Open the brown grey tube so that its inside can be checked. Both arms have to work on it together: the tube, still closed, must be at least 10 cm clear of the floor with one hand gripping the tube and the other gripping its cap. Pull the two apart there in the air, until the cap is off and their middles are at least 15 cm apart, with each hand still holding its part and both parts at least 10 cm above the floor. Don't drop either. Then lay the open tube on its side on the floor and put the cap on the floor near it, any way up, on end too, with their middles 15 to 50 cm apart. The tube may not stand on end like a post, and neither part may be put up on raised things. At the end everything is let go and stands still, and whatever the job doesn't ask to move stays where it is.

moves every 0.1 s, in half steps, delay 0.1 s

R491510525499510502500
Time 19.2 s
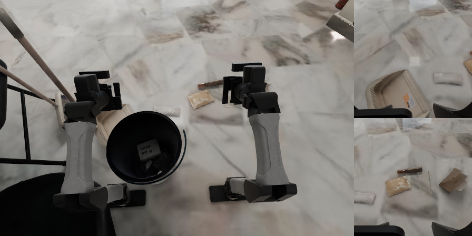C562 R553659363498568574600499504074 L427657362498568573600500503072

R482522550498518506500
R472534572497528508500
R469546585497534508500
R469548585497538508500
R480532563500532507500
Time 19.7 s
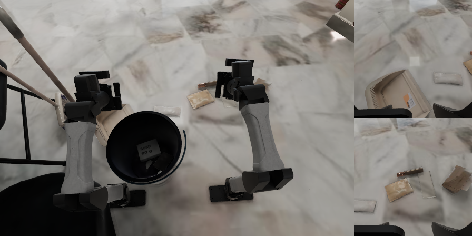C562 R547665374504570571600502492074 L427657362498568573600500503072

R483528563503534507494
R480532563506536506494
R470542571504538505500
R475542557502530504500
R478548555502532504500
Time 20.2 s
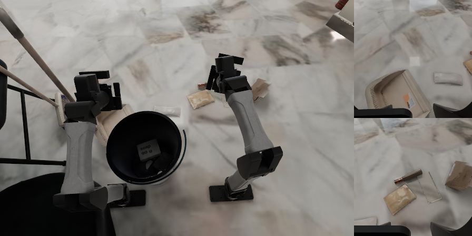C562 R541672385515570570596505474069 L427657362498568573600500503072

R480548556504536505500
R472552565505538503500
R475546553505530503500
R476556549503532502500
R479558546506534502500
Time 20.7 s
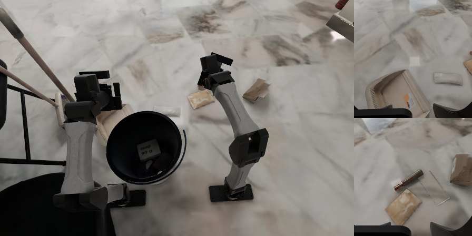C562 R536681395526570567590507458068 L427657362498568573600500503072

R475564557509538501500
R478558545504530501500
R479562543507530500493
R480562545510534499493
R478570552513536499500
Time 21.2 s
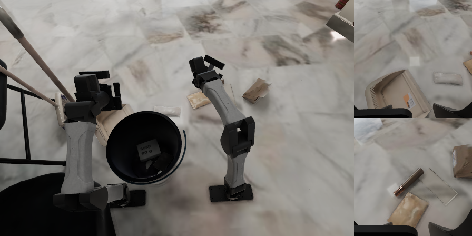C562 R531691403537567564581510442059 L427657362498568573600500503072

R479562543508530498500
R481568540509528497500
R484568540512530496500
R487564539512530496500
R484570542514528497500
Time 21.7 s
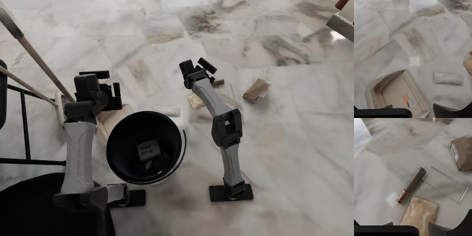C562 R526702413548563561570514430061 L427657362498568573600500503072

R484570540514526497500
R490558529511522498500
R493550529511520498500
R495542526511516498500
R496540524508514498500
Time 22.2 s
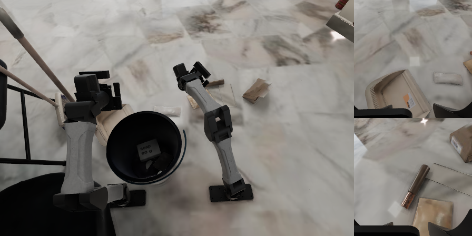C562 R523711420555558560561521424061 L427657362498568573600500503072

R497540519507512497500
R496540517504510498500
R497538512502508497500
R497536508501506496500
R500536507501506496500
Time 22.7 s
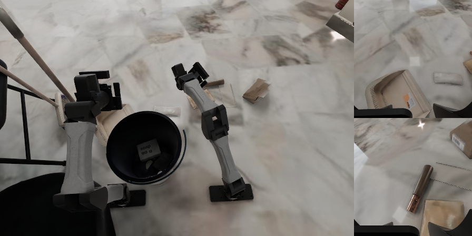C562 R522713424558555560557526422061 L427657362498568573600500503072

R500536507499504497500
R500536507
R503534507
R502530504
R502528504
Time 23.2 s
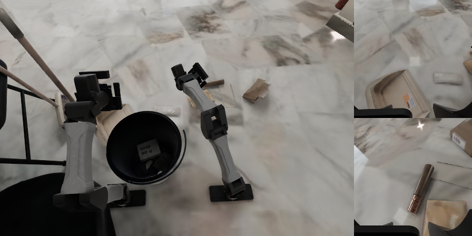C562 R522714425558554560556527422061 L427657362498568573600500503072

R503528502
R503530502
R502530501496502495500
R503530499496502495500
R504530501496502495500
R506530499496502495500
R506530499496502495500
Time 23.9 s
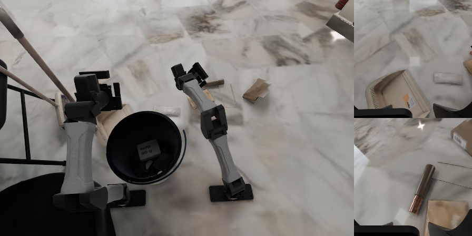C562 R522714426558554561556528422061 L427657362498568573600500503072

R506530499496502495500
R507532497494502494500
R507532497493502496500
R505532496493502496500
R505526496495502497500
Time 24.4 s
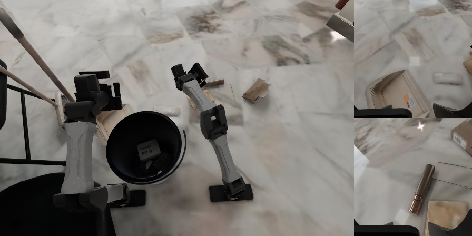C562 R522715426559554561556528422061 L427657362498568573600500503072

R502520497
R502518497
R504518498
R505518496
R505518496
R503518495
R505518496
R505518496
R505518496
R503518495
R503518495
R529518514492496490500
R553516532488490482500
R549516532488488482500
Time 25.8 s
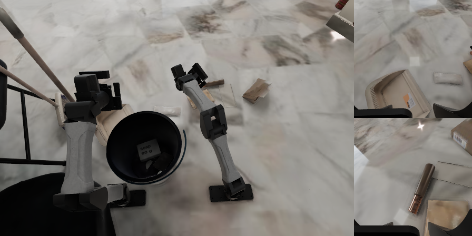C562 R523715427559553561557527422061 L427657362498568573600500503072

R562522540484484477508
R564528544481478474508
R553546547480474472509
R545560548480472472500
R530584541483478479500
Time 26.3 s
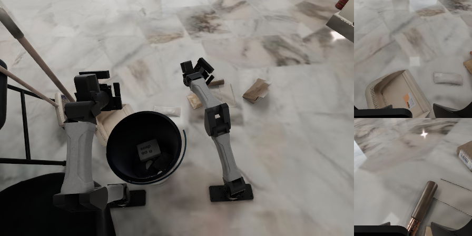C562 R536717435561548563566512426073 L427657362498568573600500503072

R520602535485482486500
R507586522490488493500
R500578514492490497500
R498574511494492498500
R500570507494494498500
